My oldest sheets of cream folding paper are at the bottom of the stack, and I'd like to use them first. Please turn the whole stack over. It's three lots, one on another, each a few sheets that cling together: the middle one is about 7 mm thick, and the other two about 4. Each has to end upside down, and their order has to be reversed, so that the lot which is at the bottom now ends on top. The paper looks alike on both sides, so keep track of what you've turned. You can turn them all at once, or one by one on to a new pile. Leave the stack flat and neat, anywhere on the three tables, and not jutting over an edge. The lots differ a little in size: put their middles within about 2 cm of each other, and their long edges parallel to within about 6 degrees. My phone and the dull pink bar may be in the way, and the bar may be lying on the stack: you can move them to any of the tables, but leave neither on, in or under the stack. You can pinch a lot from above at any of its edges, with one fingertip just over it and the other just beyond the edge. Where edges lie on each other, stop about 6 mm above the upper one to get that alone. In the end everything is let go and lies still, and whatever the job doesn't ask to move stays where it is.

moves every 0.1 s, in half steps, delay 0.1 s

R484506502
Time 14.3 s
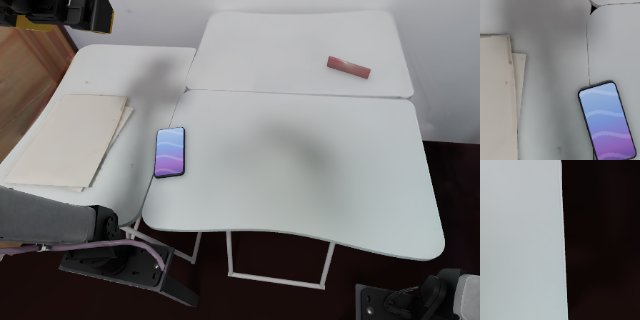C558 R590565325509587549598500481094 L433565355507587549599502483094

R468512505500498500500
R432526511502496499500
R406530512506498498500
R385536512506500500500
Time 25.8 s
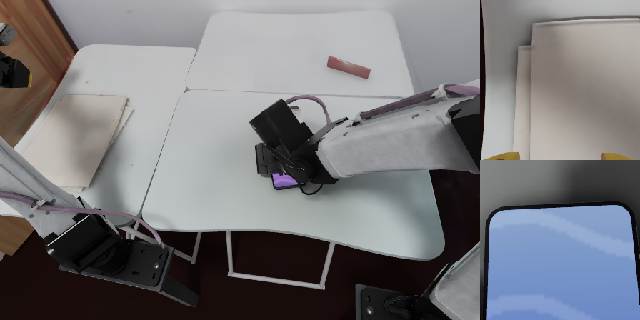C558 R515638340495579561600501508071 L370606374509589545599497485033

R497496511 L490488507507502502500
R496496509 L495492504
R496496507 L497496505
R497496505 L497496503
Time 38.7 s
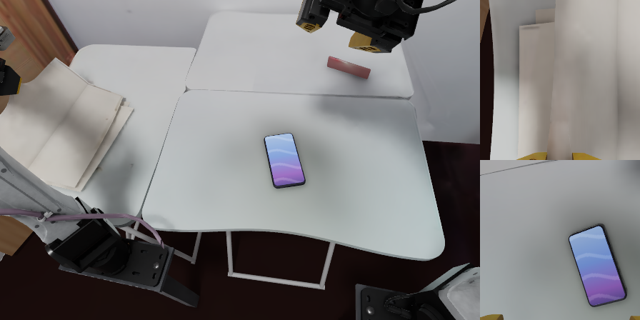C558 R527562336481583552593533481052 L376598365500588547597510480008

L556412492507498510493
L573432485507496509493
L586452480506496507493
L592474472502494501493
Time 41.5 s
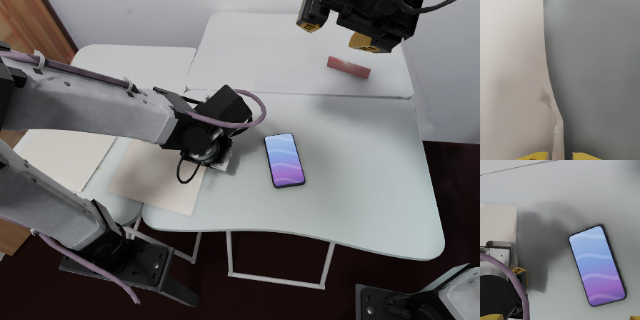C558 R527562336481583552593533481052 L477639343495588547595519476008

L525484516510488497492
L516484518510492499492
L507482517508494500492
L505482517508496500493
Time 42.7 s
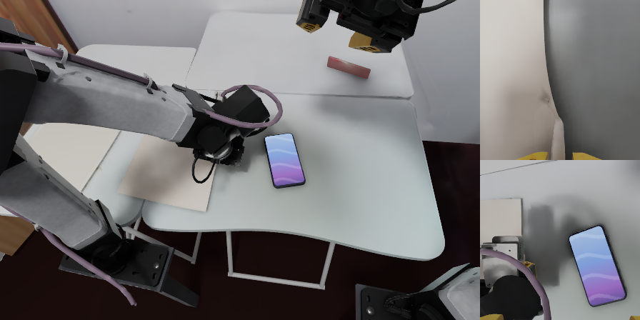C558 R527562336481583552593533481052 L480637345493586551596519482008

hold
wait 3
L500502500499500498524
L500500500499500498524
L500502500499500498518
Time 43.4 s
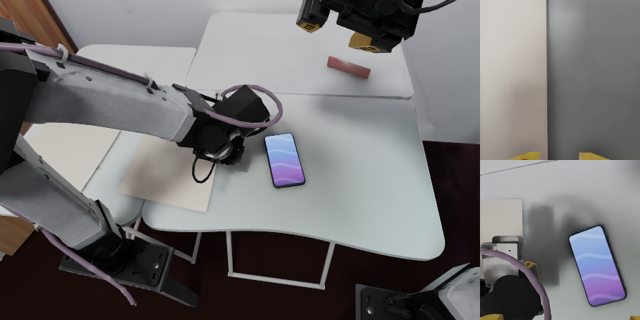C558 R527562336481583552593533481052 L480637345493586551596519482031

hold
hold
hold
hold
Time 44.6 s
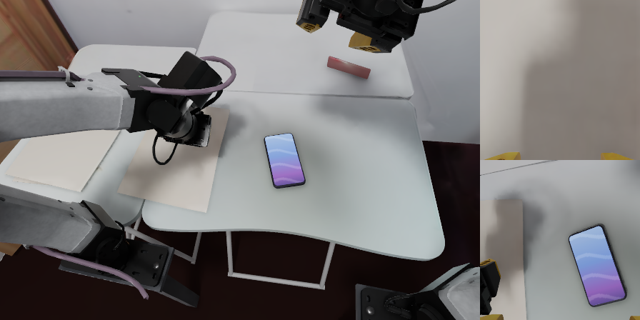C558 R527562336481583552593533481052 L458626351494585552598515488032

L367514507491518498500
L373514507493522496500
L377516508494526493500
L382514509495528491500
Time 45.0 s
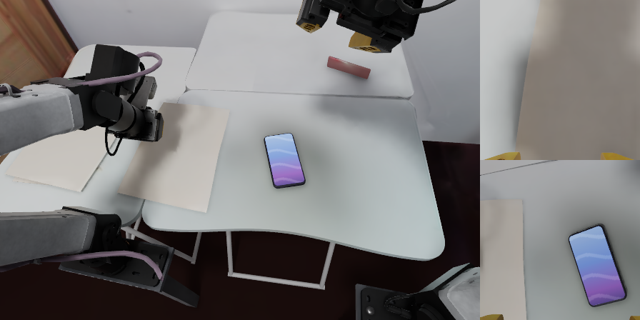C558 R527562336481583552593533481052 L432626354493586550599513492032

L389514511495530491500
L391510519497530490500
L389494534505528490500
L382488538510526491500
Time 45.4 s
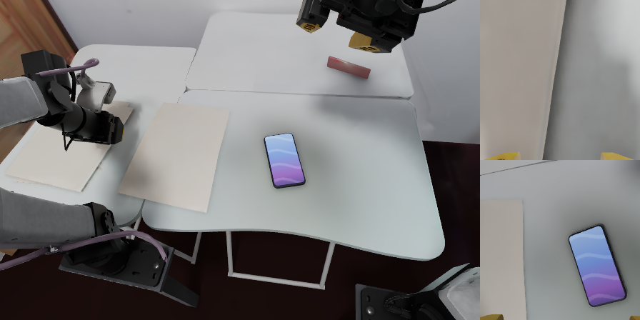C558 R527562336481583552593533481052 L409630355499589545599507488032

L381490536508524491500
L378492533507522490500
L376492533508520491500
L373490534508518491500
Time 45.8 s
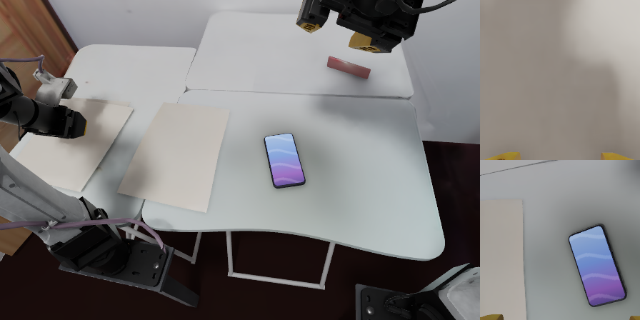C558 R527562336481583552593533481052 L386630360505589544599502484032

L378494533508516491500
L380496532510514493500
L403508526511512495500
L421520521509510495500
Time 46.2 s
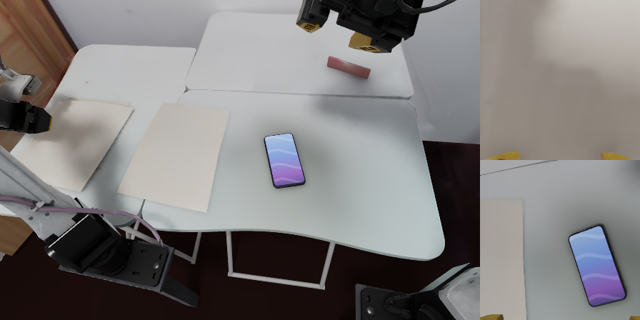C558 R527562336481583552593533481052 L365631365509589545598500481032

L456526513507508494500
L473526508507506494500
L491522505507504494500
L493516506507502496500
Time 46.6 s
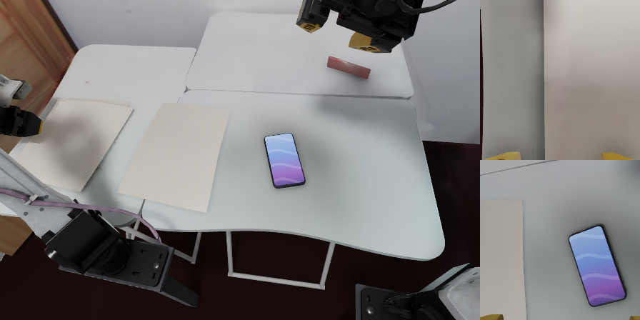C558 R527562336481583552593533481052 L359637366511589544598499478032

L495508505507502496500
L499504502507502494500
L500504500507500494500
L498502501507500494500
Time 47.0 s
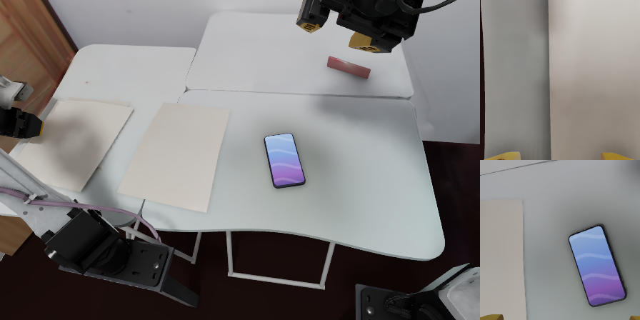C558 R527562336481583552593533481052 L359637366511589545597499477032

L498502501505500495500
L500502500505500495500
L500502500505500495500
hold
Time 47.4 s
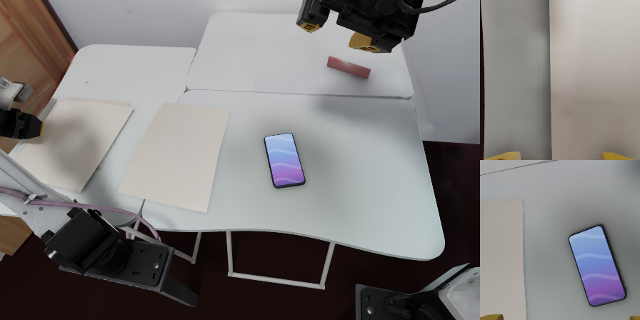C558 R527562336481583552593533481052 L358638366513588547597498478032

hold
hold
hold
hold
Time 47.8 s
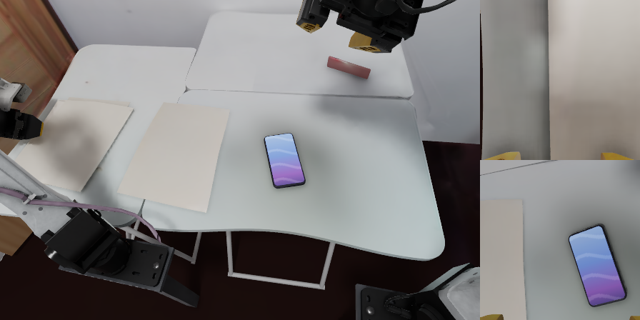C558 R527562336481583552593533481052 L359638366514587547597497477032

hold
hold
hold
hold
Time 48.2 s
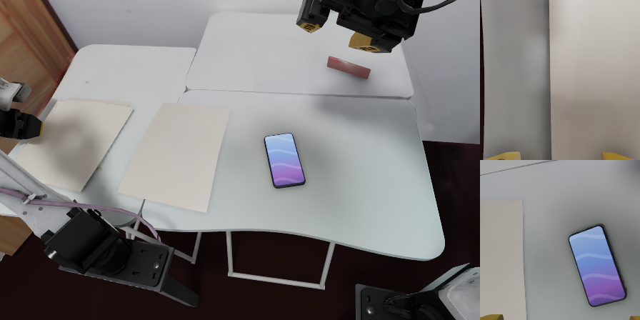C558 R527562336481583552593533481052 L358638367513587548597497477032

hold
hold
hold
L500500500498500501468
L500500500498500501468
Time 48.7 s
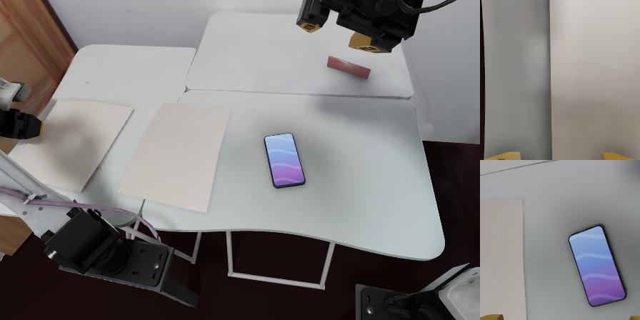C558 R527562336481583552593533481052 L358637367513587548597497477011

L500500500498500501490
L502502499498500501493
L501502498498500501493
L501502498498500501493
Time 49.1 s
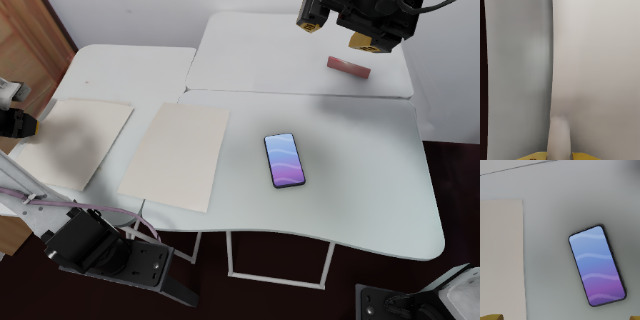C558 R527562336481583552593533481052 L358637367513587547597498477008

hold
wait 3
L502484499501500502493
L502466499
L504426501504500507493
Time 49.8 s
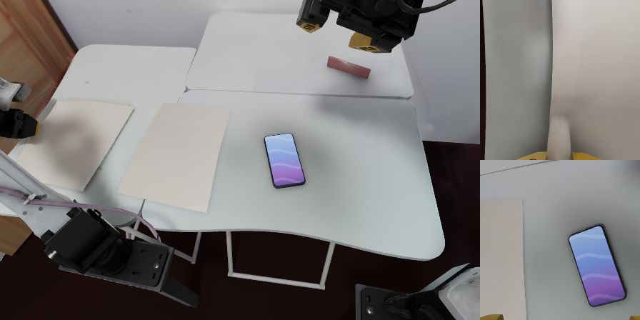C558 R527562336481583552593533481052 L359637366514588546597496478008

L505386503506500513493
L508350506510498520493
L510332512513498525493
L524338510513498525493
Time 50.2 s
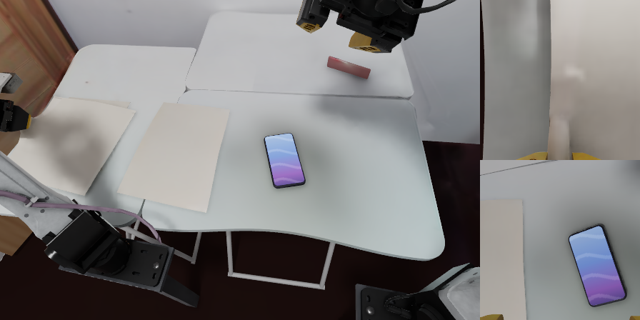C558 R527562336481583552593533481052 L361622364511588545598499478008

L537350506512496521493
L550360500510496520493
L557364496510494520493
L563374494509494518493
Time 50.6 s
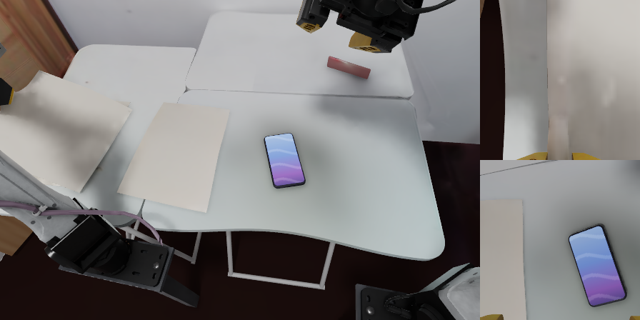C558 R527562336481583552593533481052 L369603363504588548597508478008

L564384492508494514493
L564402492507492510493
L564414492508492506493
L569426493508492506493
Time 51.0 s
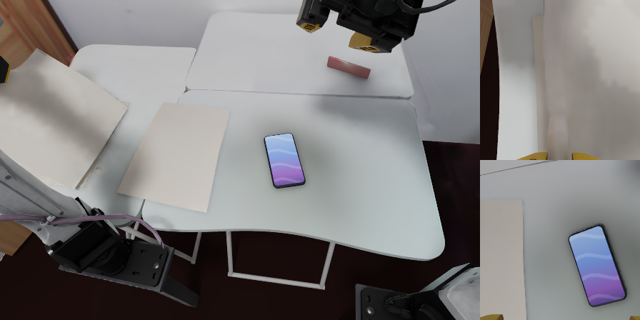C558 R527562336481583552593533481052 L380589362500588548597512479008

L571430494507494504493
L588446494507494504493
L598460493508494506493
L615480486505492505493
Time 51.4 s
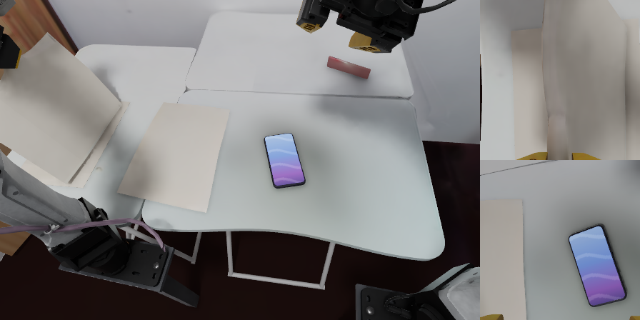C558 R527562336481583552593533481052 L394581362498587550596515478008

L617498479503490503493
L614508476502488501493
L611512472502486501493
L608512471502484501493
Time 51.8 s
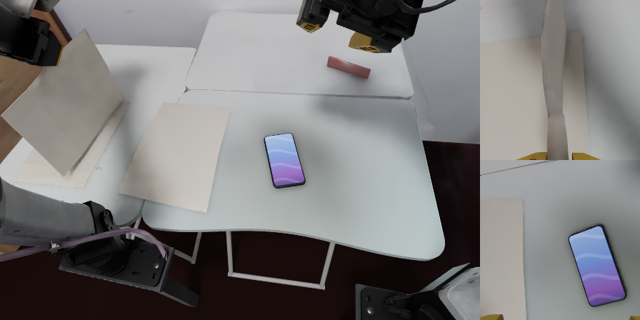C558 R527562336481583552593533481052 L415581359498587550595517474008

L606514472504482501493
L601518473504480501493
L599520474505480503493
L595528475505478503493
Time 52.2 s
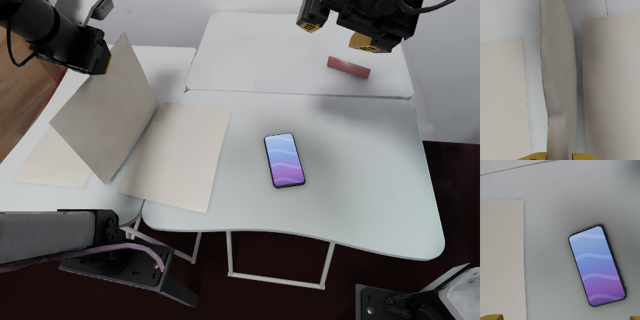C558 R527562336481583552593533481052 L437584354498587550594518472008

L591538476505478503493
L585548478505476503493
L582556483507476504493
L581566485507478504493
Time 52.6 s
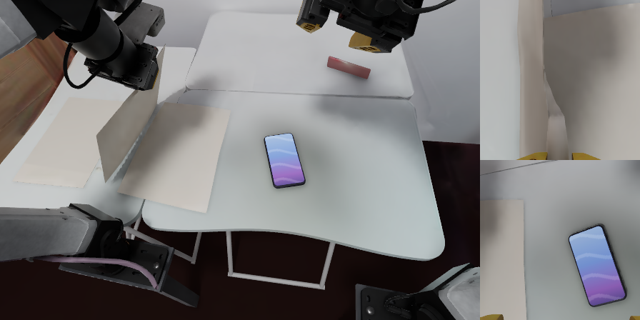C558 R527562336481583552593533481052 L456590350496587549594520472008

L577572486507478504493
L571578488508480506493
L569584488508480506493
L561594489510482505493
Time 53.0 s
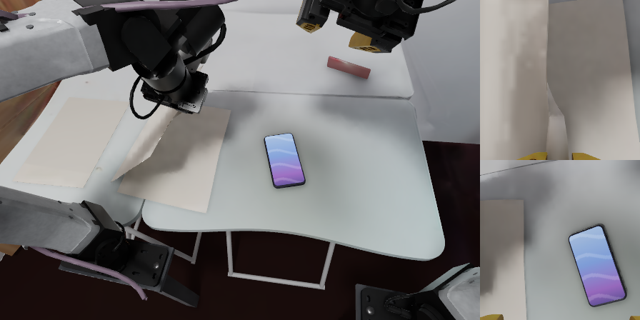C558 R527562336481583552593533481052 L474605347491586550594524475008

L555598488510484505493
L538604489509486508493
L529610492509488508493
L516604491506490507493
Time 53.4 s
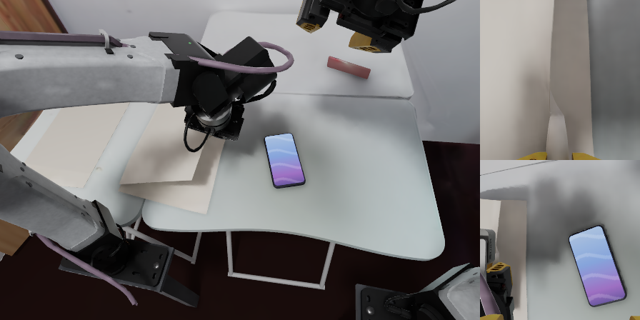C558 R527562336481583552593533481052 L482620347487584553593528479008

L507596488504492505493
L499570490503494503493
L493550491504494505493
L490528495505496503493
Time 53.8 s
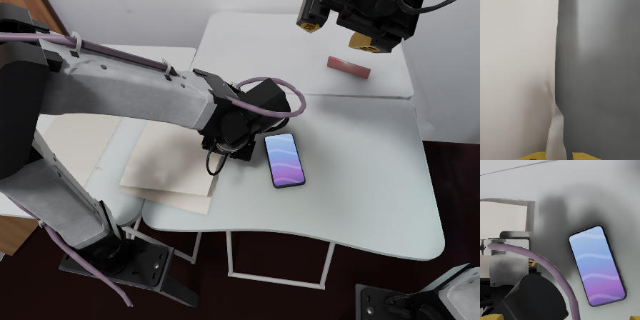C558 R527562336481583552593533481052 L484633346484584552593530480008

L491514496505496503493
L491506496505496503493
L491504496505498503493
L493504496
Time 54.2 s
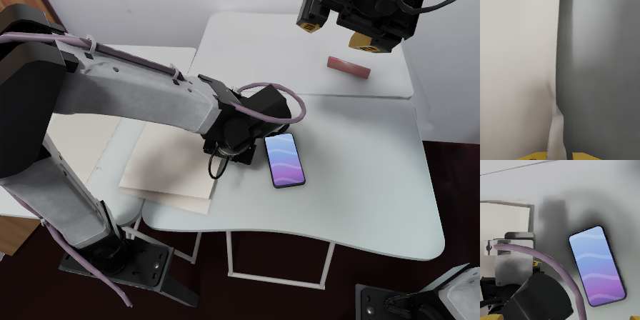C558 R527562336481583552593533481052 L484634345483584552593531481008

L493504496
L493502498
L494500502
L497498503
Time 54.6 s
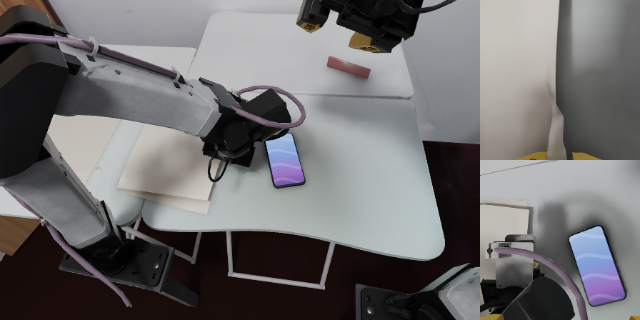C558 R527562336481583552593533481052 L483635345482583553593532481008

hold
hold
hold
hold
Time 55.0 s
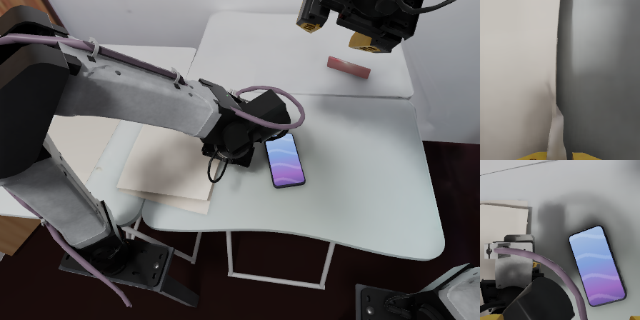C558 R527562336481583552593533481052 L483635345482582554593532482008

L500498500499500498525
L502498499499500498525
L502498499499500498517
hold
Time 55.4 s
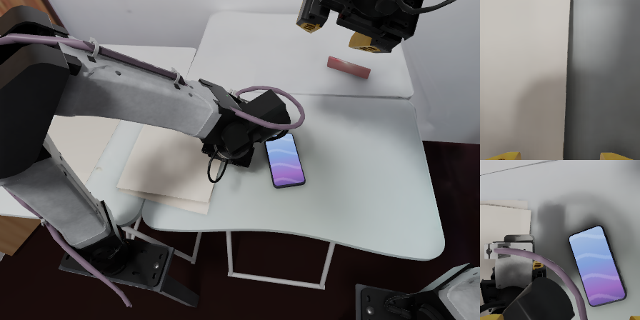C558 R527562336481583552593533481052 L483635345482582554593532482032

hold
hold
L496480501
L490462501
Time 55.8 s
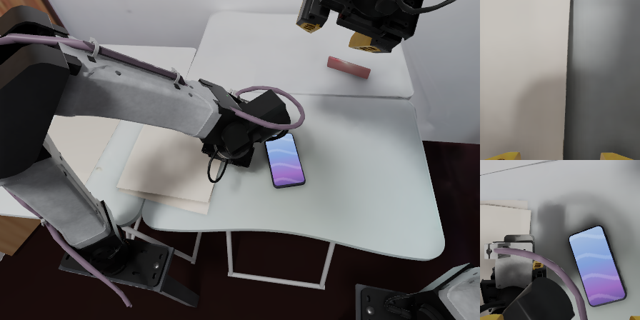C558 R527562336481583552593533481052 L483635345482582554593532482032

L452450507499500496500
L418444517500500492500
L375466521498500492500
L360492521494504493500
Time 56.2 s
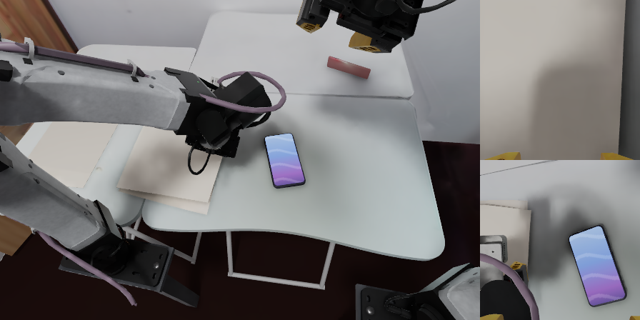C558 R527562336481583552593533481052 L471626348484582555595527487032

L357510518490510495500
L360514513486516496500
L366514513488520493500
L373514514489524491500
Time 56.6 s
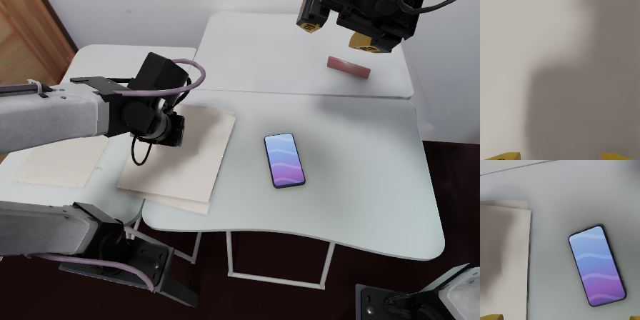C558 R527562336481583552593533481052 L443626352485583554597522494032

L377516514488526489500
L384514515490530486500
L387512520492532486500
L389508528495532483500
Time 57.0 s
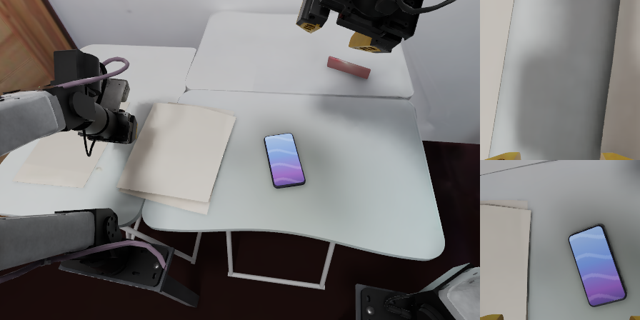C558 R527562336481583552593533481052 L417629352488588547599516495032

L386492545503532482500
L380484553510528483500
L377486550510526485500
L375488544510524483500
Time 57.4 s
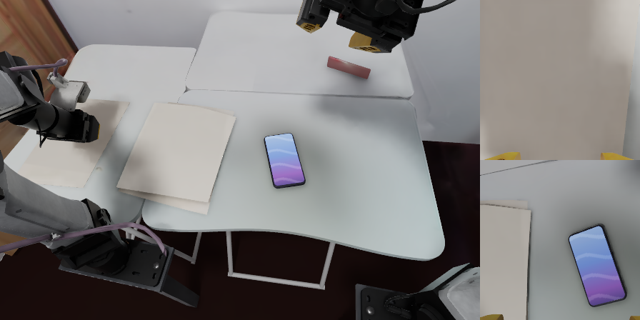C558 R527562336481583552593533481052 L394630357497589545599507492032

L375492542510522485500
L371494545513518486500
L395510540511516488500
L414526535512514490500
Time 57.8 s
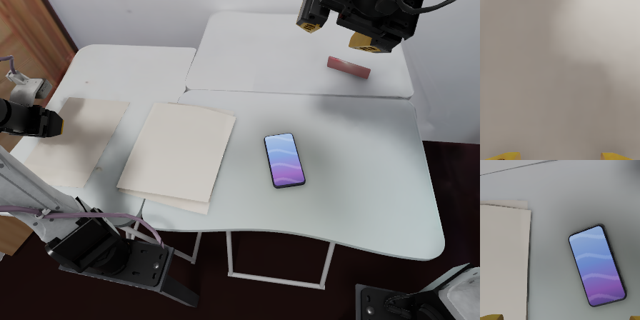C558 R527562336481583552593533481052 L372632362504589545599501489032

L453534524510514491500
L471534517509510493500
L485524515509508495500
L488516516510506497500
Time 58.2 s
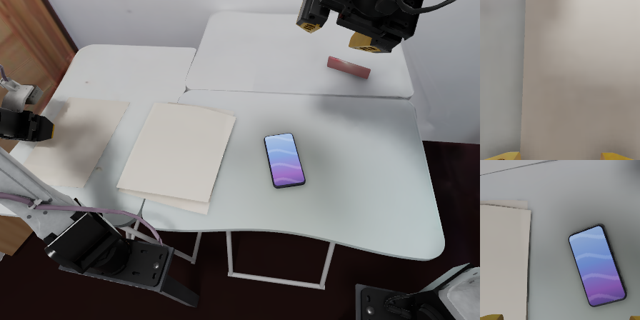C558 R527562336481583552593533481052 L366638363508589545599499485032

L491508513509504495500
L495506510509504493500
L496504509509504493500
L495504510509504493500
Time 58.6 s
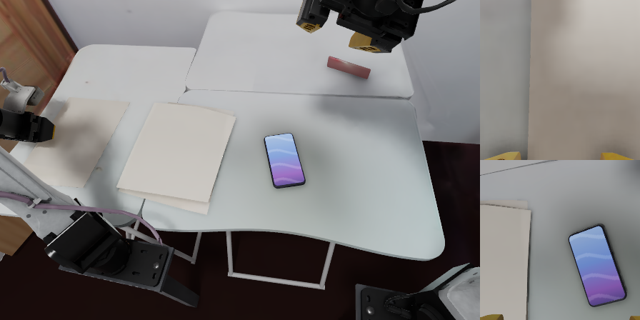C558 R527562336481583552593533481052 L366639364508589545599500484032

L494504508507502494500
L494504508507502494500
L494500508507502496500
L496496507506502498500
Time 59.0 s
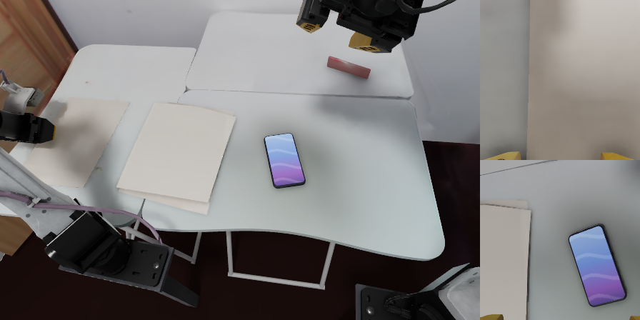C558 R527562336481583552593533481052 L366640364510588547599498484032

L497496505
L497498505
hold
hold
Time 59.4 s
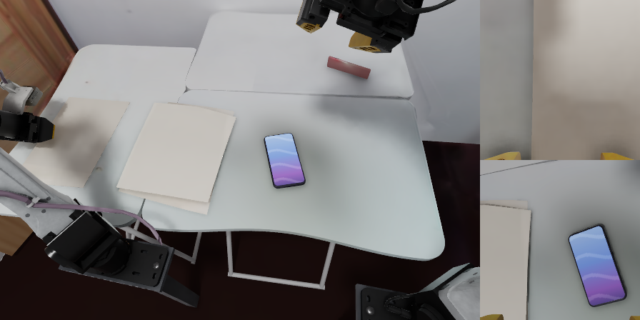C558 R527562336481583552593533481052 L365639365511587548598497483032

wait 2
L494498502
L488498503
L487498504
L494502500
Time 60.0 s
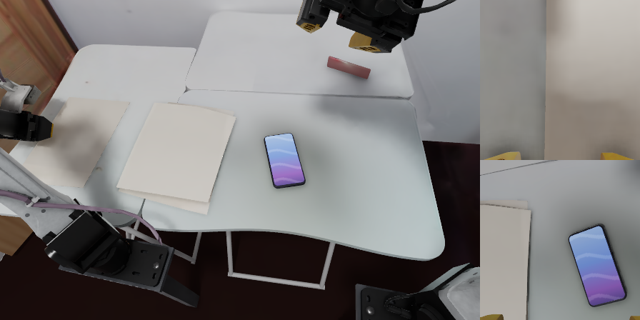C558 R527562336481583552593533481052 L363639366509586549599499483032

L501504496
L505504495
L505502495
L507502494
L507502494
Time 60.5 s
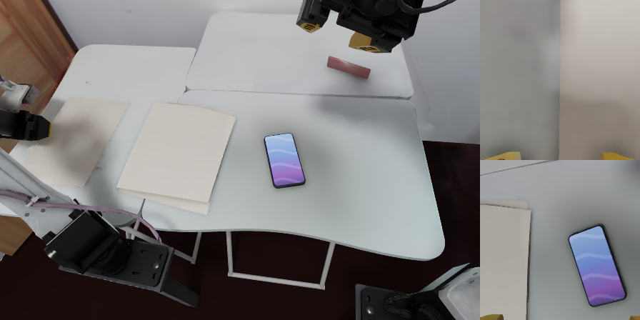C558 R527562336481583552593533481052 L363639366509587549599499483032

L505502496
L503502497
hold
hold
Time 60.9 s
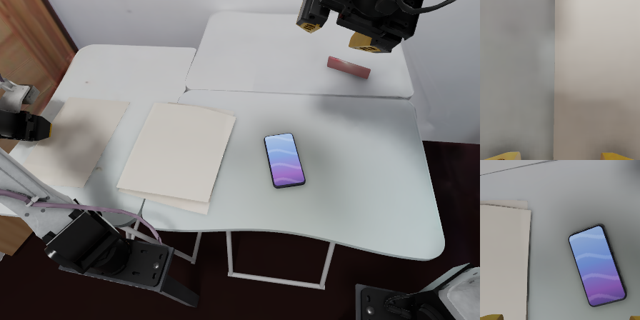C558 R527562336481583552593533481052 L363639366510587549599498483032

L502502499498500501468
L502502499498500501468
L500502500498500501490
L500500500498500501493
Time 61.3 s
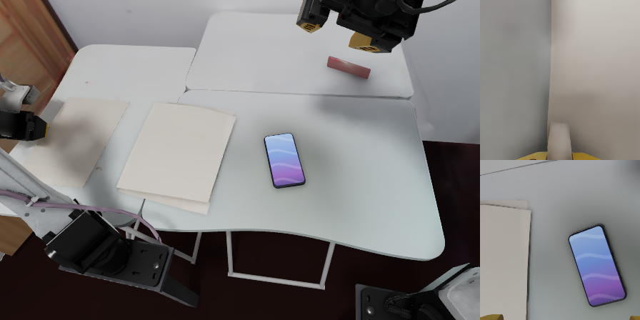C558 R527562336481583552593533481052 L363639366510587549599498483008

L500500500498500501493
L500500500500500500493
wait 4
L500482500499500502493
L502464499499500504493
